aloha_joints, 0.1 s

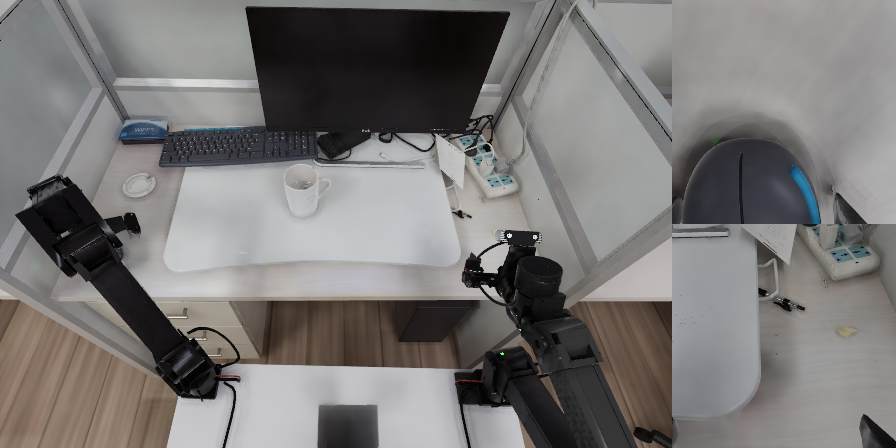R joints 11 19 26 -36 11 6, 219 -294 176, 86 -2 -51, -3 -100 0, 88. L joints 47 124 93 -57 -3 100, 282 607 14, -7 6 -100, -82 -58 2, 75. Camera -155 43 847, 55 -1 -83, 2 -100 2
[0.819, 2.160, 1.630, -1.003, -0.055, 1.750, 0.86, 0.191, 0.335, 0.457, -0.630, 0.189, 0.109, 1.00]

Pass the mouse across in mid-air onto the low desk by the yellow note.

[0.820, 2.161, 1.633, -1.003, -0.054, 1.751, 0.38, 0.191, 0.335, 0.457, -0.630, 0.189, 0.109, 1.00]
